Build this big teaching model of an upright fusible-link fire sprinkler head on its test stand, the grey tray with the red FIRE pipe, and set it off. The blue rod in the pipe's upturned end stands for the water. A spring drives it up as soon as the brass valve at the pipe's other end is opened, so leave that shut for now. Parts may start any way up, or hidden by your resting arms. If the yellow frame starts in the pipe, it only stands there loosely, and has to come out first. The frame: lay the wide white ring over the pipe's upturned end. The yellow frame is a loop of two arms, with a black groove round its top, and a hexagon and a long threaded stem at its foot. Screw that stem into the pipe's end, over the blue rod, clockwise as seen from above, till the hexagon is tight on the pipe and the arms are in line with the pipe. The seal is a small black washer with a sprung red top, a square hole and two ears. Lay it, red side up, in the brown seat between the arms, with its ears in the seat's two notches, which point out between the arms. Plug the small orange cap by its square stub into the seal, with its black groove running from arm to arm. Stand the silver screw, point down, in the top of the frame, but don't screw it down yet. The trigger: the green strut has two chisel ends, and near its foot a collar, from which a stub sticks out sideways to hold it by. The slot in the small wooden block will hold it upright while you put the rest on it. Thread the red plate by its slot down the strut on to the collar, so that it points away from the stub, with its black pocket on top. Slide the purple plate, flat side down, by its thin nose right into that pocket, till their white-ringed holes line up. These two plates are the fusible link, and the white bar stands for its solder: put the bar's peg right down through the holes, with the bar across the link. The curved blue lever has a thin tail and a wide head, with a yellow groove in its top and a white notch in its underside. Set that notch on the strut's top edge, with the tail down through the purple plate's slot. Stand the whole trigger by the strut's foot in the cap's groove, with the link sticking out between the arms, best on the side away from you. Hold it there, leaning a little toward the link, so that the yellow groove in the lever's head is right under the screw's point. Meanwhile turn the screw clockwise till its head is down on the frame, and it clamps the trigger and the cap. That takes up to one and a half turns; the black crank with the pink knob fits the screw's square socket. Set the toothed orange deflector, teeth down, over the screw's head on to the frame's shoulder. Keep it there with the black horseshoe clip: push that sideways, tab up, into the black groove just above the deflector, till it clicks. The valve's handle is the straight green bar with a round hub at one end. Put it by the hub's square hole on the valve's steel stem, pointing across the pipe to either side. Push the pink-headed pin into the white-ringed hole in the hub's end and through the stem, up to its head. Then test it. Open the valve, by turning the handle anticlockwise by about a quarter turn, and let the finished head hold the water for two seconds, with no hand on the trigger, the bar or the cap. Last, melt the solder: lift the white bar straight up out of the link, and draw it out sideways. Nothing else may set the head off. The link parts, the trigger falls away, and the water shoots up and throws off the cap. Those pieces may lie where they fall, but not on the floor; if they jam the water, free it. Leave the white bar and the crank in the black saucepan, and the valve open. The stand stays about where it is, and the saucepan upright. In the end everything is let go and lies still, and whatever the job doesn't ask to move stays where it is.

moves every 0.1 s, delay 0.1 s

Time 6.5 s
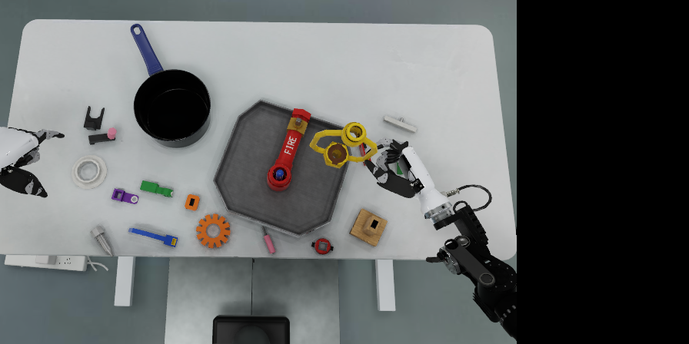C576 R555712309407470521523497597010e612677219 L399710304563577488518500598093e378638219

R546502489497501498495e506491483
R538501489498501498495e504495484
R529504488
R524504490497501499495
R512502495
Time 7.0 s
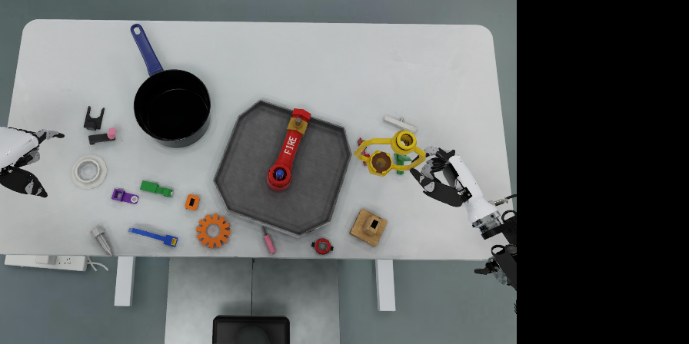C576 R572712305406473523524499597010e615673214 L399710304563577488518500598093e378638220

R505501499
hold
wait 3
L500514503500496499494
L499529506500493498494
L498549505497490498490
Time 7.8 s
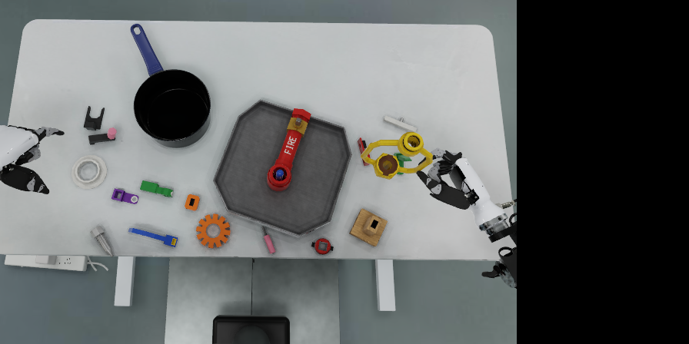C576 R574712305406474523524500597010e615672213 L400714307565576493513497599089e379641222

L496559507497487497493
L498560505497488497495
L498559502496489498500
L499549501497491498500
L499541501497493498500
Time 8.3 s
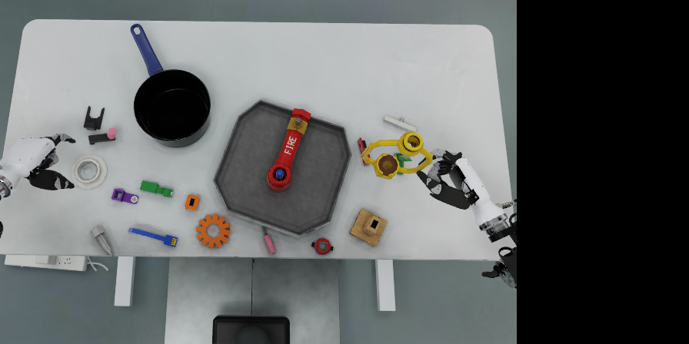C576 R574712305406474523524500597010e615672213 L398739312569572507492498600079e381650232

L499531502498494499500
L500526502499495499500
L501515500
L501507497
L500502499
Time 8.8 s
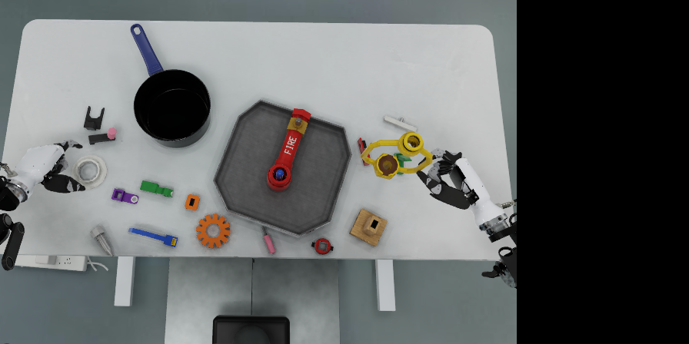C576 R574712305406474523524500597010e615672213 L397748313569571511486499599079e383657236

hold
hold
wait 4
L500508499
L500517499
L501520498
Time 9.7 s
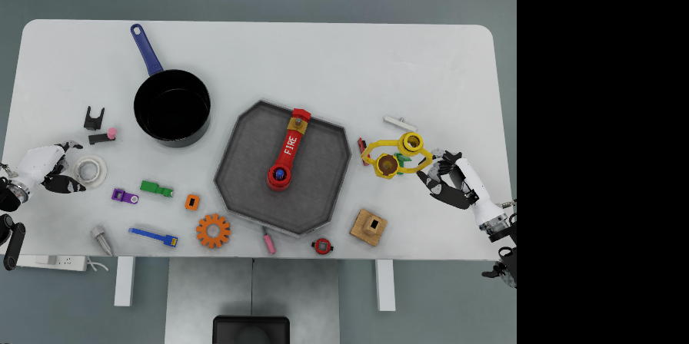C576 R574712305406474523524500597010e615672213 L397750313569571511485499599079e383658237

L501519498
L501514499
L501511499
L501505500
L500502499
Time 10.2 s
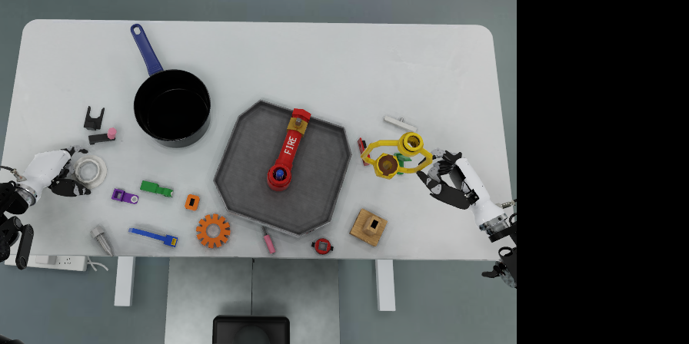C576 R574712305406474523524500597010e615672213 L397757313569571510485500599079e385664239

hold
hold
L499500500500501500460
L499500500500501500460
L500501500499500500460
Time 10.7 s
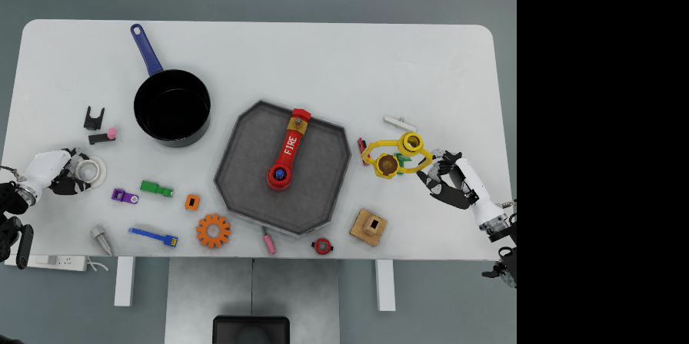C576 R574712305406474523524500597010e615672213 L397757313570571510486499599053e385664239

L501501499499500500460
L501501499499500500460
L501501499500500500460
hold
hold
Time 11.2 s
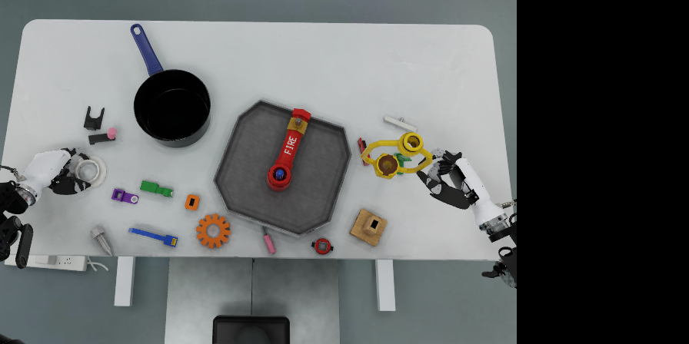C576 R574712305406474523524500597010e615672213 L397757313570571510486500599053e385664239

hold
hold
L500491499
L500480500
L497473502
L496472502
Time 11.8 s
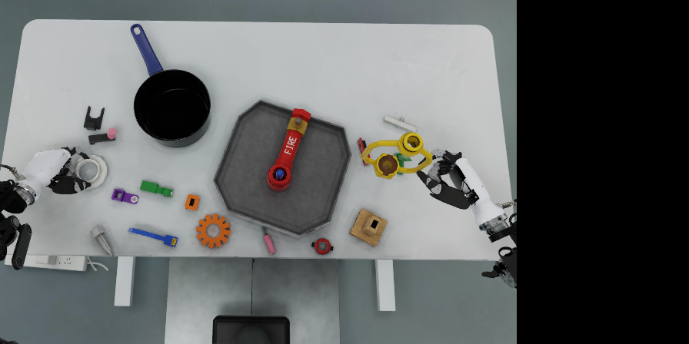C576 R574712305406474523524500597010e615672213 L398751313570571510486500599053e384661238

L496483501
L496493501
L497500499
hold
hold
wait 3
